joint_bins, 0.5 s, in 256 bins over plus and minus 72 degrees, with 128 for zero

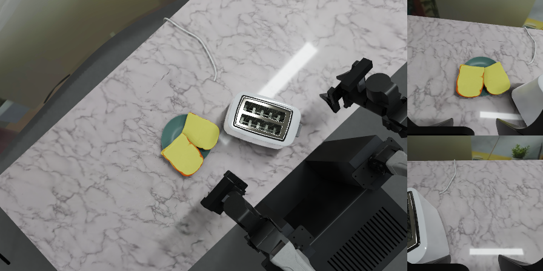R joints -1 66 65 -38 -4 0, 323 -217 218, 78 6 -62, 4 -100 -4, 73. L joints 1 73 69 -36 -1 -5, 348 228 213, 76 3 -65, 9 -99 6, 68. Camera 433 193 1320, 5 -3 -100, -70 -72 -1

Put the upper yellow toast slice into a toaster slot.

122 106 98 149 103 119 253 126 129 113 147 117 92 194
